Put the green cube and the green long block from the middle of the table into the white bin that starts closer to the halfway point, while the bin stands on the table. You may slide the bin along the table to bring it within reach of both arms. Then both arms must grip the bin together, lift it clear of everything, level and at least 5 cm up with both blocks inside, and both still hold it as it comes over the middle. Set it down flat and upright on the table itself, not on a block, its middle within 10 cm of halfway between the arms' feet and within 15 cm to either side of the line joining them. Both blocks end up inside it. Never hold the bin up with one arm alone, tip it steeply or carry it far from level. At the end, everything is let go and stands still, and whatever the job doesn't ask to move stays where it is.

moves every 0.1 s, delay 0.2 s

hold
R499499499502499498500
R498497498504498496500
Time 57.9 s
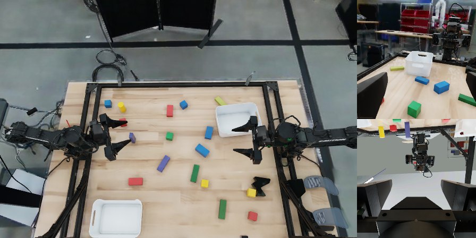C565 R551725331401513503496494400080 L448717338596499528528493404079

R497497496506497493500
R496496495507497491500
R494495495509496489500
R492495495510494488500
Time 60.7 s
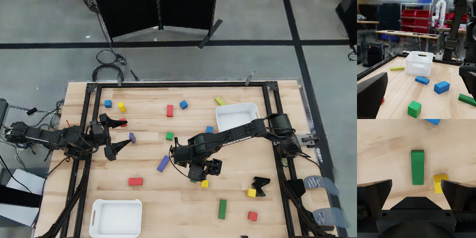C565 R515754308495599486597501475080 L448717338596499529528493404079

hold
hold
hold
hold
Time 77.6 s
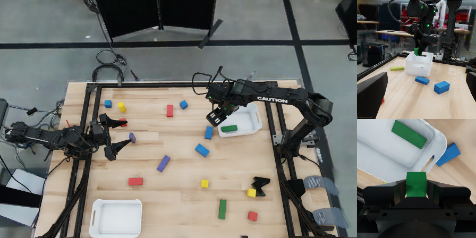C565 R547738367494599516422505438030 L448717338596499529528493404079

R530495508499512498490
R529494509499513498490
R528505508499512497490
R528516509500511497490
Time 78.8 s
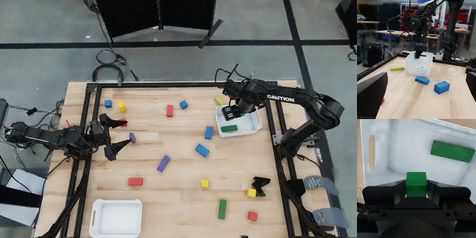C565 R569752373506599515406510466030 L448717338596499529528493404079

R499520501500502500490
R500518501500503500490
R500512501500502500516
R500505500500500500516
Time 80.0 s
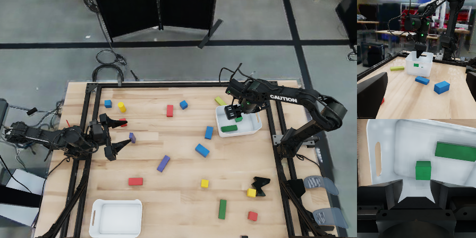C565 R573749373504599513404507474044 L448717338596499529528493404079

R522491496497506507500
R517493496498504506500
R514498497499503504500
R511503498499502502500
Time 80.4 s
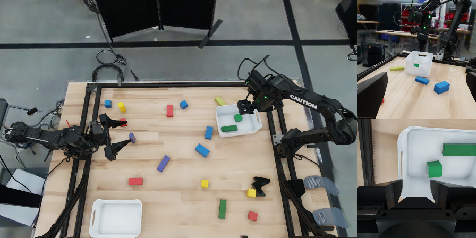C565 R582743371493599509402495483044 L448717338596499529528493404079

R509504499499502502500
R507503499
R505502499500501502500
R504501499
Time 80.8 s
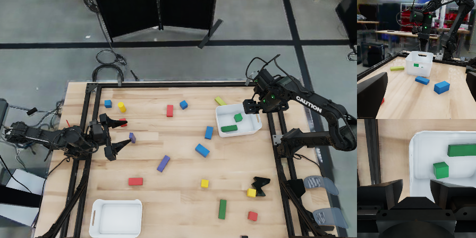C565 R587744370490599507401491487044 L448717338596499529528493404079

R505502499
R505502499500501501500
R505502499
R503501500
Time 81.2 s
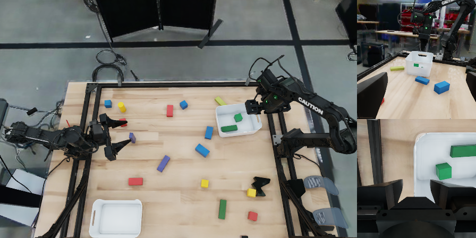C565 R588745370489599507401489488044 L448717338596499529528493404079

hold
hold
hold
hold
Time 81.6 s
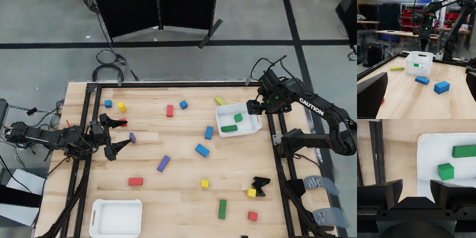C565 R589745370488599507401489488044 L448717338596499529528493404079

R498514500500500501489
R496529501500500501489
R497531500500500500493
R497524501
R498512501500500500466
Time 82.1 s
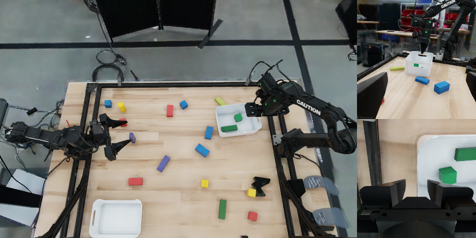C565 R589752370487599507401488488034 L448717338596499529528493404079

R499505500500500500466
R500501500500501500479
hold
hold
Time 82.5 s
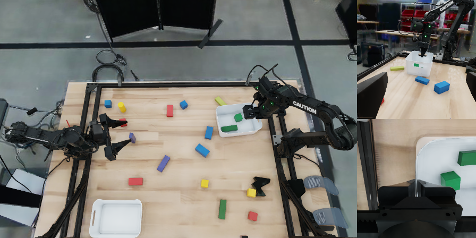C565 R588756370487599507401488488002 L448717338596499529528493404079

hold
R501501499499496500499
R502502498500492500499
R501502497500488500499
R500501495500484499499
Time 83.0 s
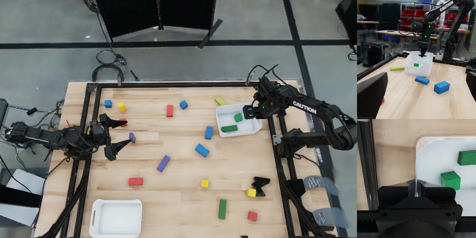C565 R588757370486599507402487484002 L448717338596499529528493404079

R499501493499482499499
R496501493500481500499
R492501492500482500499
R490501491499482499499
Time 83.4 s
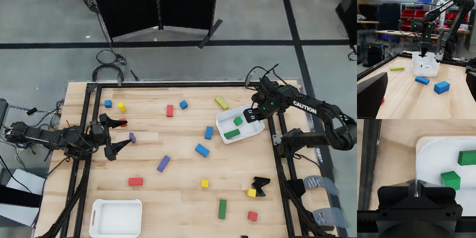C565 R587757369484599505408487462002 L448717338596499529528493404079

R485501490499481499499
R481501489499481500499
R480501489500485500499
R483500492500490500499
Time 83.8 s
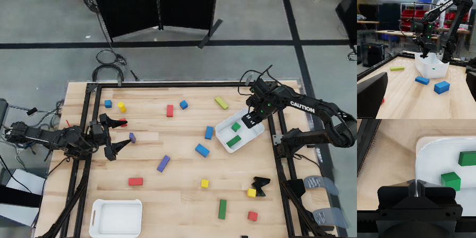C565 R583757366485599501419488442002 L448717338596499529528493404079

R485500493499492500499
R488500495499494500499
R493500497500496500499
R495500498
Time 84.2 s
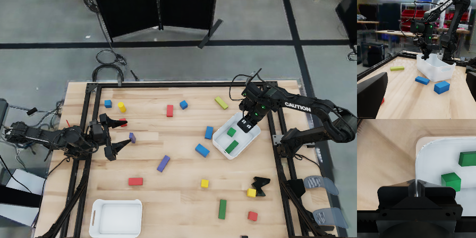C565 R577757362485599498428487431002 L448717338596499529528493404079

R494500498500498500499
R494501498
R494501498500498500499
R495500498
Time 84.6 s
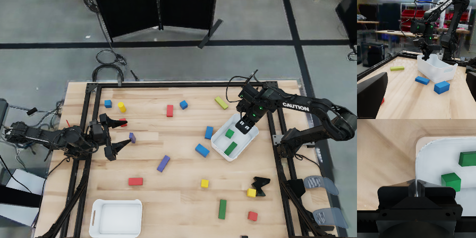C565 R574757361485599497431487428002 L448717338596499529528493404079

R495500498500498500499
R495500498
R497500499
hold
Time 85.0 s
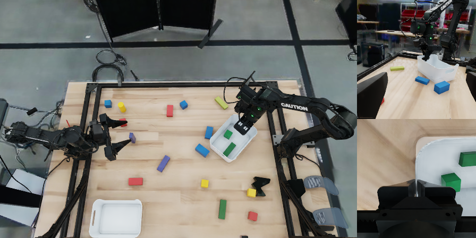C565 R572757361485599497433488427002 L448717338596499529528493404079

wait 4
L500499500
L501497499501500501500
L502494498502501503500
L503487498504502503500
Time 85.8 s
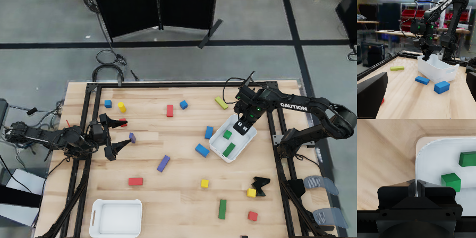C565 R572757361485599497433488427002 L448717338596499529528493404079

L504483497505502504500
L506481496506503505500
L508478495506503506500
L511477494507503507500
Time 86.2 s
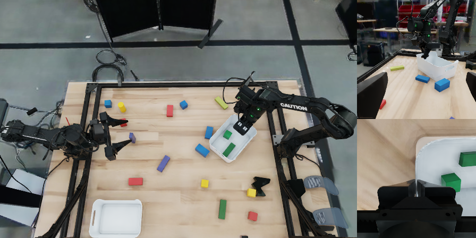C565 R572757361485599497433488427002 L450712337596504526526502404079

L515475492507504508500
L519474492508505508500
L523475491508506509500
L527476491509506510500
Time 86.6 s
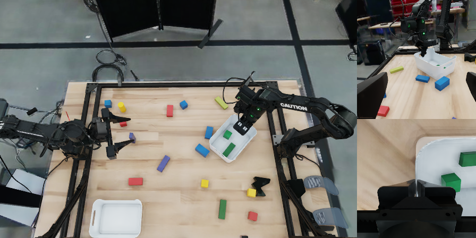C565 R572757361485599497433488427002 L455705334597512523521512403079

L532478490509506510500
L536480490509507510500
L540484490509508511500
L543487490509508511500
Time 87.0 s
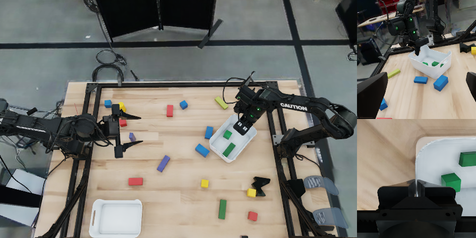C565 R572757361485599497433488427002 L466697331595525517510527404079

L547491490508508511500
L549496491507508511500
L551502492507509511500
L552507493507510510500
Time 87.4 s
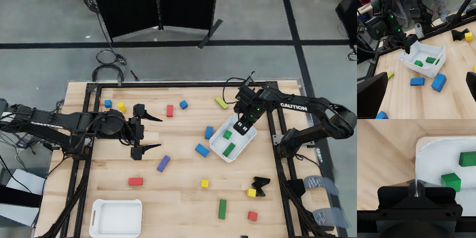C565 R572757361485599497433488427002 L485696327590542510493538408079

L552513494506510510500
L551518496505509510500
L549523496505509510500
L547527497504509509500
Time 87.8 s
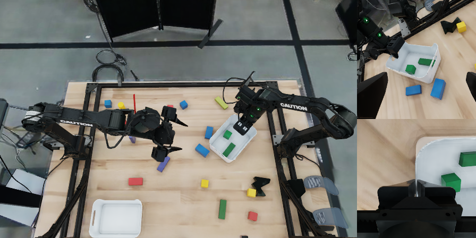C565 R572757361485599497433488427002 L507703325582557501472542414079

L544529498503509508500
L541532500503509508500
L537534500503509507500
L533534500502508506500
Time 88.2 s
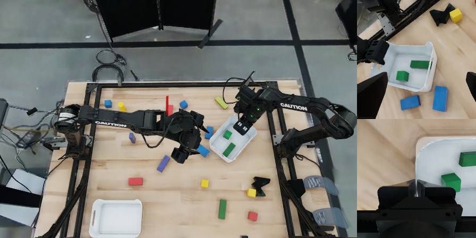C565 R572757361485599497433488427002 L525716325573568494456541420079

L528535500501507506500
L524532501501507505500
L520530502501506505500
L517526502500505504500
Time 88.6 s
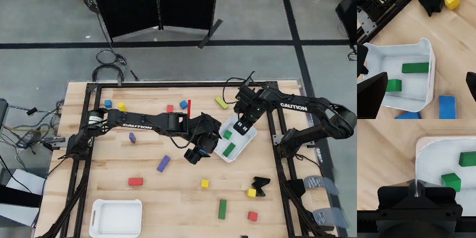C565 R572757361485599497433488427002 L535730325566574489445538426079

L514522501500504503500
L511518502500503502500
L508512501500503501500
L505505500
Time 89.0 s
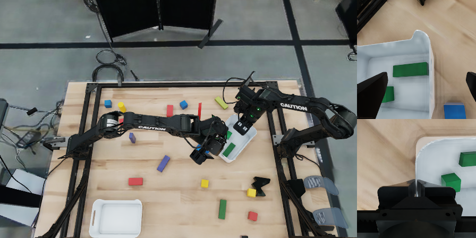C565 R572757361485599497433488427002 L540742326560578485438534429079

L503501500
L502498500
L502497500
L502497500
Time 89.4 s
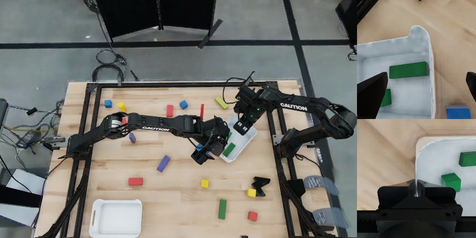C565 R572757361485599497433488427002 L541745326559579483436533431079

L502496499
L501498500
hold
hold
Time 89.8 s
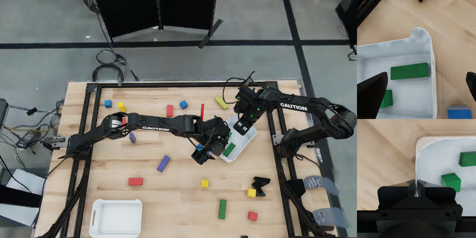C565 R572757361485599497433488427002 L542745326560579483436534431079

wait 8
L501505500500500500460
L502512500500500500460
L503516501501500499467
L503515500500500499486
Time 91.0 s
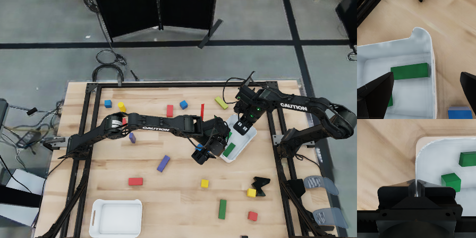C565 R572757361485599497433488427002 L542746326560578483436534431057

L502515501500500499495
L502515501
L502515501
L502514500
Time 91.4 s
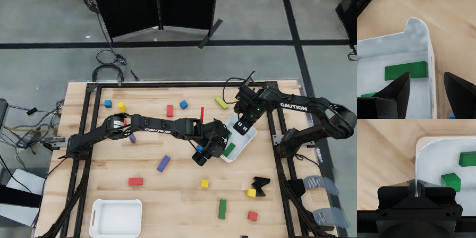C565 R572757361485599497433488427002 L543752326561578484437535431034

L502508501
L501503500501501500466
L500500500501501500466
L501499501500500499479
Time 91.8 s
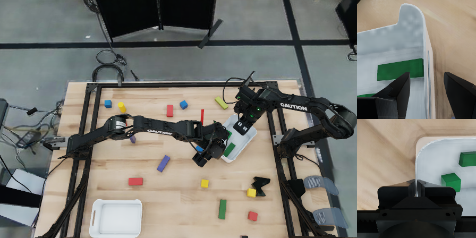C565 R572757361485599497433488427002 L543756326561578484436535431021

L501500501500499500493
L500500499500500500493
L501498501500500499494
R500494500 L500494500
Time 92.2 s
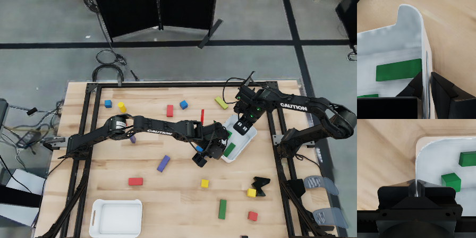C565 R572757361485599497433488427002 L543756326560578483436534431007

R501488500 L499489500
R501485501 L500485500
R501485501 L501480500
R501484501 L501481501
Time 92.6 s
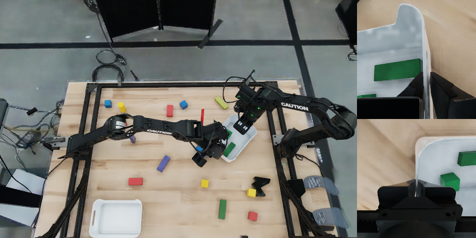C565 R572754361485599497433487427002 L543754326560578483436534431005

R501485501 L500481501
R500484500 L500482500
R501485500 L500481500
R501490501 L500486500
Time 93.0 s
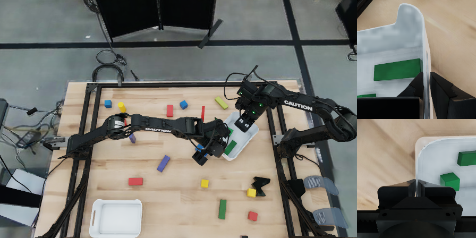C565 R572748361485599497433487427002 L543749326560578483436534431005

R501496500 L501493500
L501496500
L501496500
L501496501
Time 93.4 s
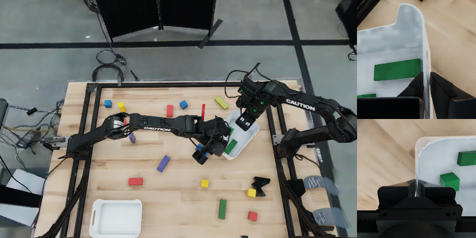C565 R572745361484599497433487427002 L543746326560578483436534431005

L501497501
L501497500
L500497500
L501497500
L501498500
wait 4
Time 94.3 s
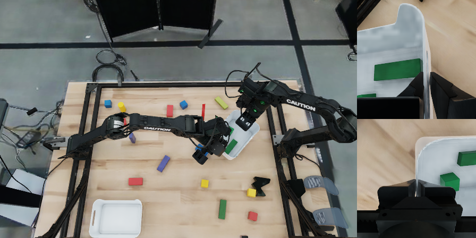C565 R572745361484599497433487427002 L543746326560578483436534431005

R499498500 L499497500
R497497500 L498496502
R494493501 L494494501
R492490501500499500499 L492490500
R491489501 L491490500
R489491501 L490491502
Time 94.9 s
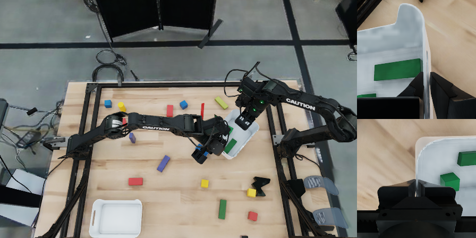C565 R571743361484599497433487427002 L541744327560578483436534431005

R487492501 L488494502
R488493501 L488494501500499500495
R488495501499499500499 L488496500
R486496501 L487497500
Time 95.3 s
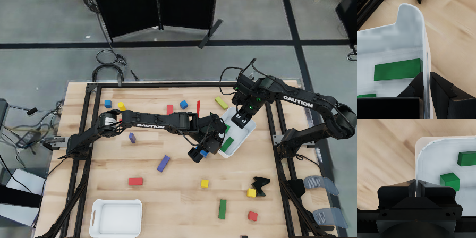C565 R566739362484599497434487426002 L537740327560578483436534431005

R485497501 L487498501
R485498501 L486500501
R485499502500499500499 L486501501500499501495
R485500502 L486501501
